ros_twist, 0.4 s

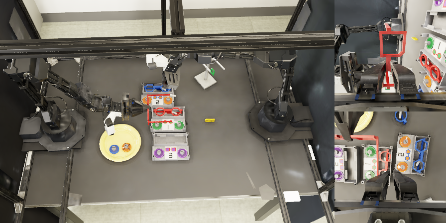R 92 13 199, -1 36 -93, 100 3 0, 6. L -2 86 171, -9 -99 -10, -1 10 -100, 7. Camera -628 38 1175, 52 -3 -86, -5 -100 0

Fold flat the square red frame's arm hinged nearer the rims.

right_twist: {linear: {x: -0.070, y: -0.011, z: -0.047}, angular: {x: 0.01, y: 0.00, z: -0.06}}
right_gripper: {position: 0.000}
left_twist: {linear: {x: 0.000, y: 0.000, z: 0.000}, angular: {x: 0.00, y: 0.00, z: 0.00}}
left_gripper: {position: 0.000}
